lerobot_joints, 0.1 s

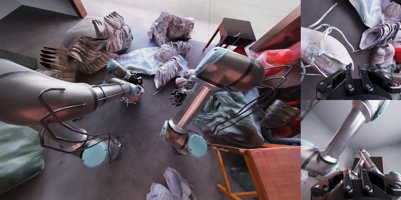R joints 58 -46 111 -30 -71 -35, 283 -186 379, -48 68 55, 87 37 32, 36. L joints 65 -67 121 -155 -122 -229, 485 35 237, -8 -55 -83, 38 -79 49, 25. Camera 84 2 953, 35 -6 -93, -7 -100 3
{"right_j1.pos": 58.3, "right_j2.pos": -45.8, "right_j3.pos": 111.0, "right_j4.pos": -30.1, "right_j5.pos": -71.0, "right_j6.pos": -35.2, "right_grip.pos": 41, "left_j1.pos": 65.0, "left_j2.pos": -66.7, "left_j3.pos": 120.8, "left_j4.pos": -154.8, "left_j5.pos": -122.0, "left_j6.pos": -228.8, "left_grip.pos": 28}

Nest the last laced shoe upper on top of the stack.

{"right_j1.pos": 58.3, "right_j2.pos": -45.8, "right_j3.pos": 111.0, "right_j4.pos": -30.1, "right_j5.pos": -71.0, "right_j6.pos": -35.2, "right_grip.pos": 41, "left_j1.pos": 66.4, "left_j2.pos": -69.4, "left_j3.pos": 120.2, "left_j4.pos": -150.6, "left_j5.pos": -122.2, "left_j6.pos": -227.2, "left_grip.pos": 41}
